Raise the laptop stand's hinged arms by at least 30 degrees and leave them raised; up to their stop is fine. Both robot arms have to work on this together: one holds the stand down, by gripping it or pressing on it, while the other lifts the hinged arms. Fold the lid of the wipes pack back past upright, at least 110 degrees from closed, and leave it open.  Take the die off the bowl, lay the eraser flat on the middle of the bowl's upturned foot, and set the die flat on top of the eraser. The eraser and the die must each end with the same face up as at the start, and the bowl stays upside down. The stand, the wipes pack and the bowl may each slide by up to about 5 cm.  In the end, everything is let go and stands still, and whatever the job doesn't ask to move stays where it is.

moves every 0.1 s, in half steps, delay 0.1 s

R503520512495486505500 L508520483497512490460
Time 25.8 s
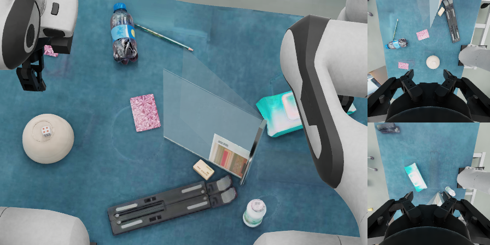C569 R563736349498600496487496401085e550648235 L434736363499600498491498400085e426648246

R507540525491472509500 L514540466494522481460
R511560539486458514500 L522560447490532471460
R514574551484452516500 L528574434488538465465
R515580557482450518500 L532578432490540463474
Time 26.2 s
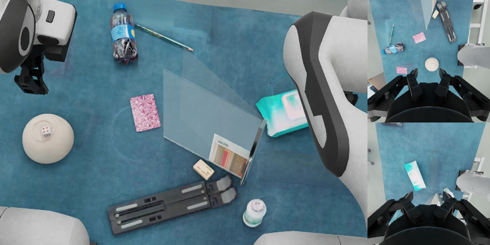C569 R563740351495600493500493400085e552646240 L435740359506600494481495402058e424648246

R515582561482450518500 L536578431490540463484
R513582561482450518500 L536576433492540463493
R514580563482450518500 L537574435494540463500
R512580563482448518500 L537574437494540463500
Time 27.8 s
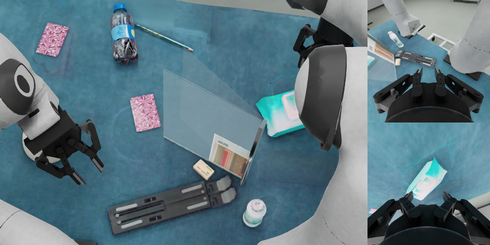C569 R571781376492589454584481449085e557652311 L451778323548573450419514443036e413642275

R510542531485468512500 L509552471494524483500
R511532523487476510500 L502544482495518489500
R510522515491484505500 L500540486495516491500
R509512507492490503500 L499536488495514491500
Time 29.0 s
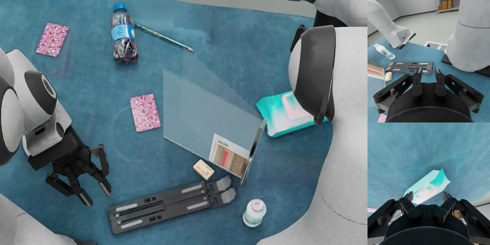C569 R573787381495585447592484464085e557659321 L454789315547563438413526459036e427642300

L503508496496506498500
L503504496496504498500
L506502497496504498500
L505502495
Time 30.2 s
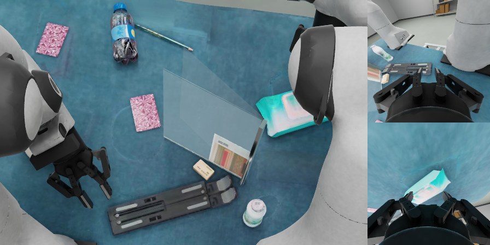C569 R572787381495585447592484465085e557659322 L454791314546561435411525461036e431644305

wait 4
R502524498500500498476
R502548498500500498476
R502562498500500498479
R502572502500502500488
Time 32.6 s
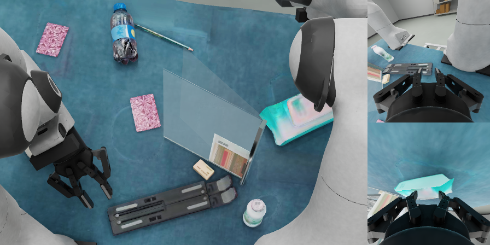C569 R574793376500574433599510511061e559666329 L454791314546561435412526461036e431644304

R510492481493492509500
R511486471497496504500
R513480456
R513474442
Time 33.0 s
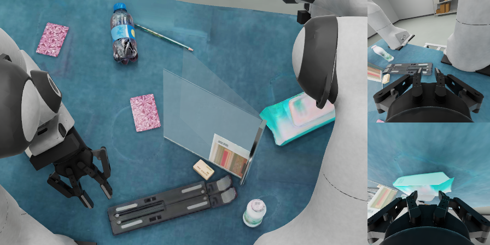C569 R575792374499571430598514513061e561667330 L454791314546561435412526461036e431644304

R516474428
R517476419
R517486419
R515498426504498503500
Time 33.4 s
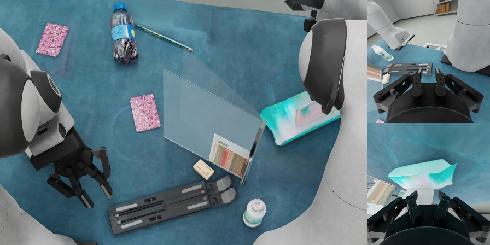C569 R578789366499570428598515513061e561663326 L454791314546561435412526461036e431644304

R513506438506496503500
R509508455506496503500
R508510463506496501500
R506510469506498501500
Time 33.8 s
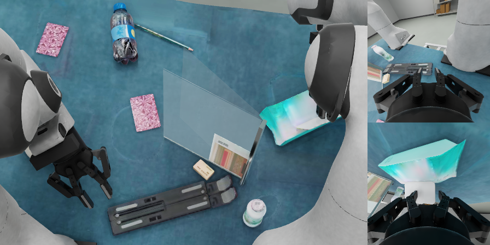C569 R580788358498569428598516513061e562659321 L454791314546561435412525460036e431644304

R507512473506498501500
R507512475506498501500
R509512475508498501500
R509512475508498501500
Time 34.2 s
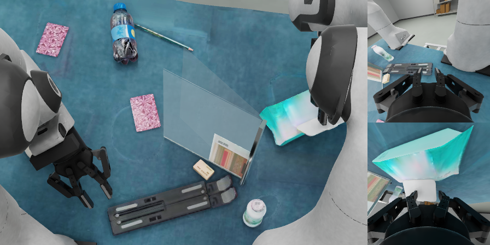C569 R581789355499569428598516513061e562658320 L454791314546561435412525460036e431644304

R507510477508498501500
R506508483506498503500
R503506490506498503500
R503506494506498501500
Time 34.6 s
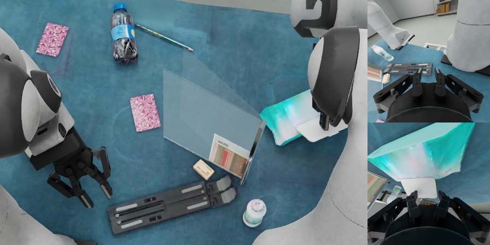C569 R581789352499569428598516513061e562657319 L454791314546561435412525460036e431644304

R502506496506498501500
R502506496506498501500
R501506494506498501500
R501504494
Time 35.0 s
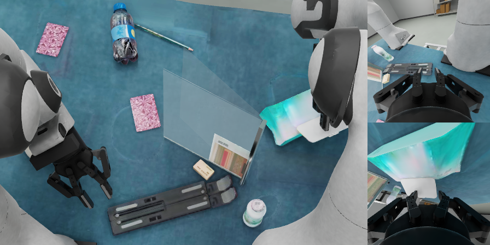C569 R582789352499570429598516514061e562657318 L454791314546561435412526460036e431644304

R501504494
R501504494
R502504496
R500504498
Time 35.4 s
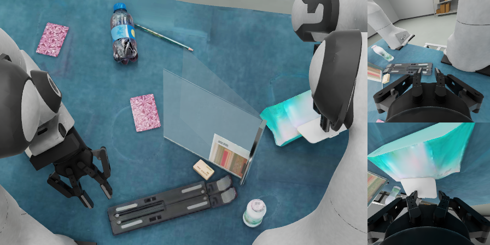C569 R582790352499572430598516514061e562656317 L454791314546561435412526460036e431644304

hold
hold
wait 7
R498464498498500500460
R498424496498500500460
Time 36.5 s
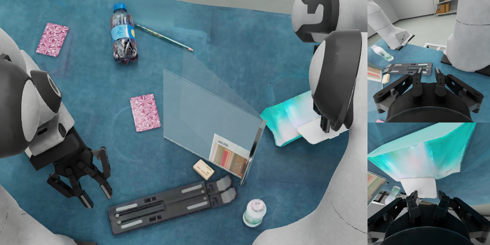C569 R582790351499572430598516515060e562655316 L454791314546561435412525461036e431644304

R486398463511504495460
R472380433523508489460
R457376394532512482460
R460404404528510485470
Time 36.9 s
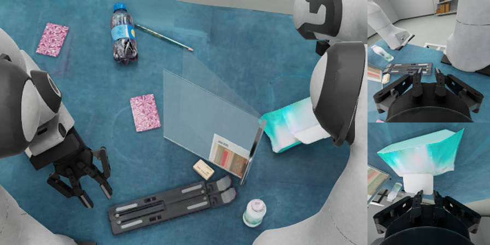C569 R581780348499574433598514514026e561650307 L454791314546561435412525461036e431644304

R455412395534510482479
R458426402536512484488
R460432404536512482500
R461434406536512482500
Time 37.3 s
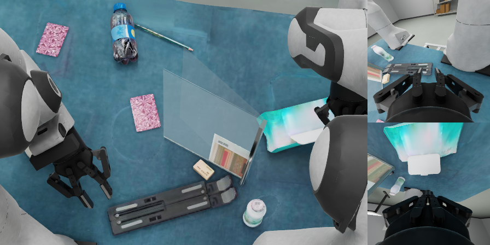C569 R575769335502582442599506512001e556642280 L454791314546561435412525461036e431644304

R469446429530510484500
R468448433530510484500
R466446432532512484499
R461442426534512482499
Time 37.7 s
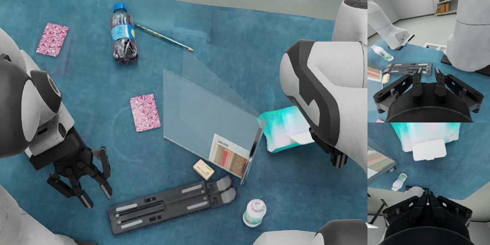C569 R571763324505588453600499509001e553642254 L454791314546561435412525461036e431644304

R468450435528512485499
R456448435530512484499
R444448436532514484499
R432448436534516484499
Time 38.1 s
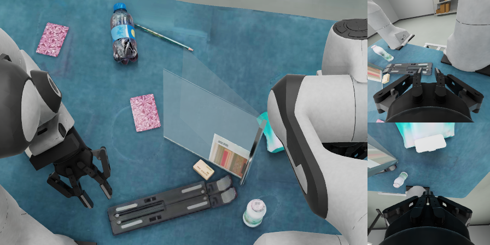C569 R567757316510592463599491506001e550651230 L454791314546561435412525461036e431644304

R416450441537526488499
R409454448539538491499
R403464461540546495499
R402470471536552500499
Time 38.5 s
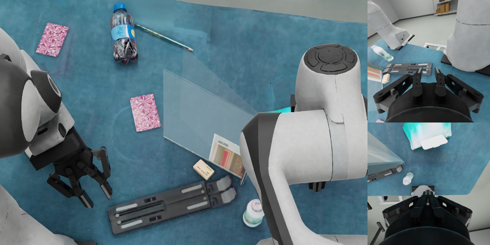C569 R555750310513596476599485494001e551668208 L454791314546561435412525461036e431644304

R431484476526540501499
R430494484520540502499
R425500493518542502499e508558469
R431502494514538502499e512540478
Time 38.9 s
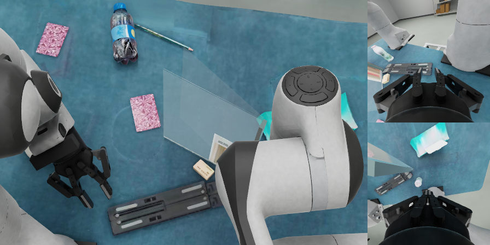C569 R544747310510599489596488474001e552682198 L454791314546561435412525461036e431644304

R420504504516538502499
R409504513521540504499
R421504513521536504499
R419506516523540503499
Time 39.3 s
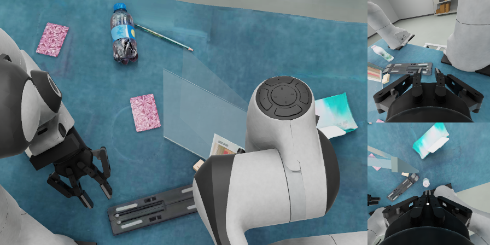C569 R533748311508600495590491457001e553685197 L454791314546561435412525461036e431644304

R416510518525544503499
R410520519527550503499
R410528519528550501499
R421548515524544495499e469516494
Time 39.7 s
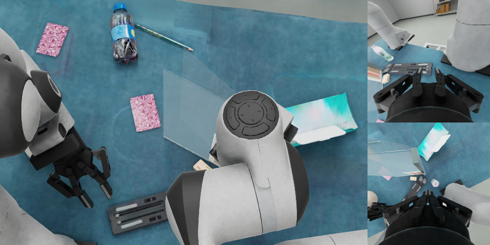C569 R522750314507600505579497439001e552687196 L454791314546561435412525461036e431644304

R431566510519538488499e456496505
R440582507512534484499
R454564503507526487499
R466570500503524490499
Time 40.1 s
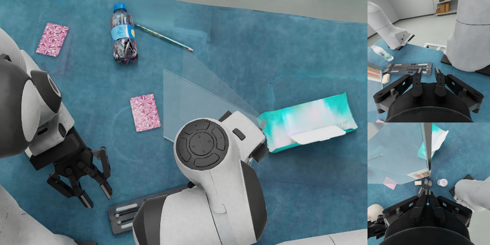C569 R515759317516598515568500426001e548688195 L454791314546561435412525461036e431644304

R470576498503524490499
R471590495503526488499
R473576493501522490499
R475580493501522492499e427476527
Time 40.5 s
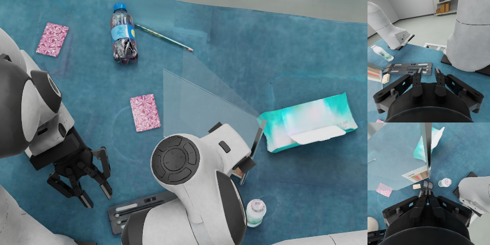C569 R514770317525595517560499420001e542685198 L454791314546561435412525461036e431644304

R475582493499520494499e421480530
R477584495501520494499
R477572493499518494499
R479564492498514498499
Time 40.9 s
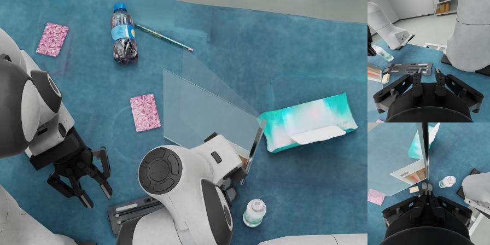C569 R515780318532593518554497416001e534683200 L454791314546561435412525461036e431644304

R479554492496510502499
R481550492497508504499
R481544492495506507499
R481540492495506507499e464498516
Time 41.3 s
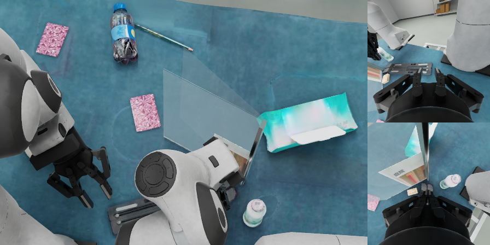C569 R516786319535592518552497415001e528682203 L454791314546561435412525461036e431644304

R481538492495506507499e465502512
R483536492495504505499
R483534494495502505499
R481532494495500505499
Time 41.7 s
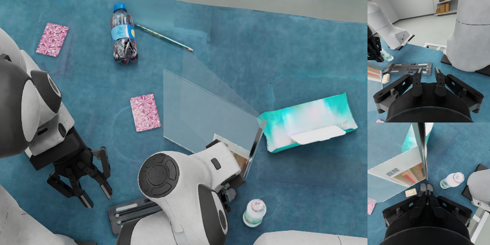C569 R517790319534592517550497413001e525682204 L454791314546561435412525461036e431644304

R479526494495500505499
R479522492495500505499
R477518491495500505499
R477518491495500505499
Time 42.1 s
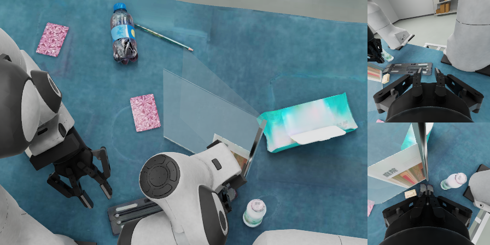C569 R517791319535592518550498413001e523682205 L454791314546561435412525461036e431644304

R477516491495500507499
R477516491495500507499
R479514492495500505499
R485510494
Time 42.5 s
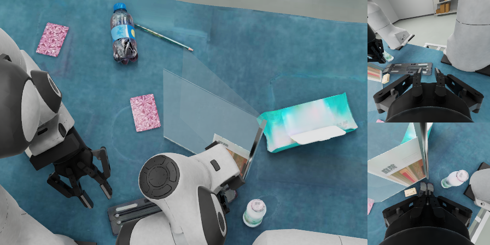C569 R516792318533593517550498414001e523682205 L454791314546561435412525461036e431644304

R492506497
hold
hold
hold
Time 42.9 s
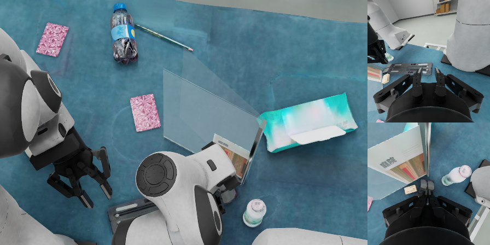C569 R514794318532593515550496414001e521682206 L454791314546561435412525461036e431644304

R504498500
R504498500
R504498500
R504498500
R504498500
R504498500
R504498500
R506516501 L503508496
R508536503 L509514489
R509546505 L512522484
R509548505 L516528482
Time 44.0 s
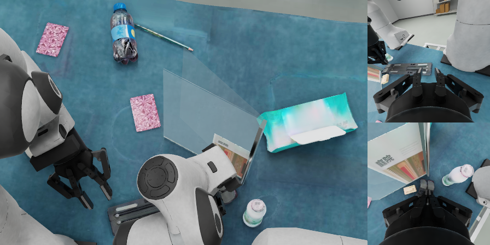C569 R515796318532593516551497414001e520682206 L454791313546561435411525461036e431644304

R502538504 L518534480
R492532503 L516538480
R486526502e468508516 L514538480
R486522500e473510511 L512536482
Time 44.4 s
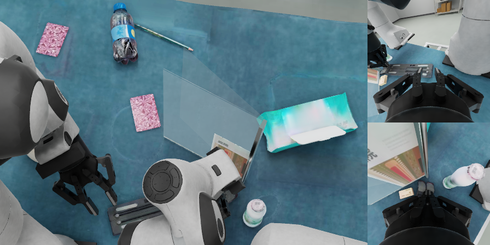C569 R517801318534593516551497414001e516683208 L457794311547561436412525460036e433644306

R487514493494502501499 L510534485
R491510489492504499499 L509532487
R492510483488504499499 L507528489
R493508477486504498499 L507526491
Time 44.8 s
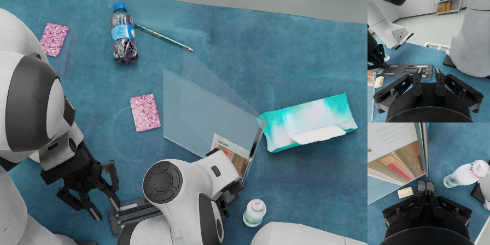C569 R517802318533593516551497414001e515684209 L458797308546561436412524460036e437646309

R493508475484504498499 L505522493
R494508468481506496499 L505518495
R496508462479506496499e489498509 L506516497
R496508464479506496499e489498507 L506516497
